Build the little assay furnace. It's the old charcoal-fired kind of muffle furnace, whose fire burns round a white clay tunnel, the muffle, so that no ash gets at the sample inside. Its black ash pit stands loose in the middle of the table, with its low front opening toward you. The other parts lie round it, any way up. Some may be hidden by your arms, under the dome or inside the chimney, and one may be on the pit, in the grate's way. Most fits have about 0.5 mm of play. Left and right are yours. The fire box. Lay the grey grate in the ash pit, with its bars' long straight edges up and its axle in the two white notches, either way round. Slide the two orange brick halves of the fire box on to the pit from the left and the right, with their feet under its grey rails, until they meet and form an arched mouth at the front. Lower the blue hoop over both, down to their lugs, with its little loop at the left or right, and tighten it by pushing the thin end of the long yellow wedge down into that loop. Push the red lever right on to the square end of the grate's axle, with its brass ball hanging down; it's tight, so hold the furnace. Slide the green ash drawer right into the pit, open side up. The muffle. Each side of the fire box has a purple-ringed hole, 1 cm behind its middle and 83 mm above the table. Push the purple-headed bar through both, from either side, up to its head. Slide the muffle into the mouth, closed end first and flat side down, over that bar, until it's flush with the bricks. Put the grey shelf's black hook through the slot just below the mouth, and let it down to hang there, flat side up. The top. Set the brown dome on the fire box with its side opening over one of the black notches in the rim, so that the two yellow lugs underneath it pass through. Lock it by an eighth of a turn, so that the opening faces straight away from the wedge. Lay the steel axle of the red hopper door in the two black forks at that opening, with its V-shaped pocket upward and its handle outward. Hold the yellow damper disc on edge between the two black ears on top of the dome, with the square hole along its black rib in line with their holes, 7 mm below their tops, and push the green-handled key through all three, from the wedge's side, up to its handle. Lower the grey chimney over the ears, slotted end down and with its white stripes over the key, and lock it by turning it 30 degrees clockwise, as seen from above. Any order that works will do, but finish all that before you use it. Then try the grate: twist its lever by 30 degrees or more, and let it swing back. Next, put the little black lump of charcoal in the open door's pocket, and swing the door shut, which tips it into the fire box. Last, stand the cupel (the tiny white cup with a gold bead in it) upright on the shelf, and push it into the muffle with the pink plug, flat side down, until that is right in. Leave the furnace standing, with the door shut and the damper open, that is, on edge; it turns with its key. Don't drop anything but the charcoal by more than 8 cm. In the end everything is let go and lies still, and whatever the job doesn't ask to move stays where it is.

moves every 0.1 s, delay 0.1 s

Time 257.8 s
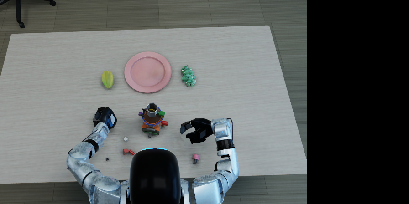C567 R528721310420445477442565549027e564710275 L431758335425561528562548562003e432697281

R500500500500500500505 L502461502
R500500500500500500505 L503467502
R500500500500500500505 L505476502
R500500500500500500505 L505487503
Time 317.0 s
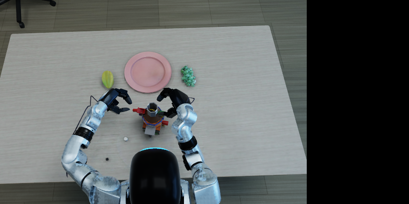C567 R502713335410542489489501599049e535714284 L470725341577561480524502597018e431694282

R493502501499499500506
R497500500500499499506
R498500499500499500505
R498499500501499500505
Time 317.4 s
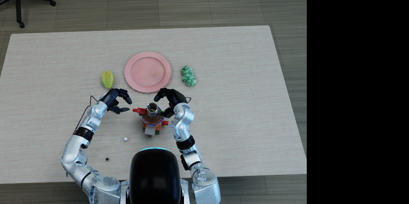C567 R501714336410542489488502599050e533714285 L470725341577561480524502597018e431694282

R498499500501499500505
R498500500500499500505
R492503499500499500505
R486506498500499500505
R485507498500500500505
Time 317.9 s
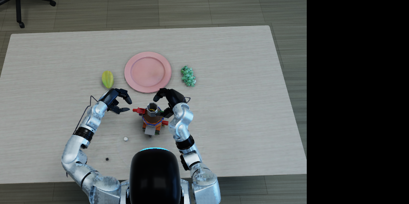C567 R498714335410541488487501599050e532714284 L470725341577561480524502597018e431694282

R488507499500500499505
R495506500500501499460
R498504500500501499460
R501503500500501499460
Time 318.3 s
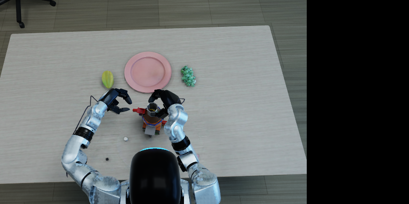C567 R495715335410542488487501599042e530714284 L470725341577561480524502597018e431694282

R501502500500501499461
R501502500500501499461
R501502500500501500461
R501502500
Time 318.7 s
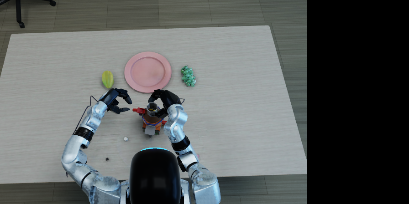C567 R495715335410542488487500599042e530715284 L470725341577561480524502597018e431694282

R501502500
R501502500
R501502500
R501502500
R501502500
R501502500
R501502500
R501502500
R501502500
R501502500
R501502500
R501502500
R501501500499503500490
R501501500499505500490
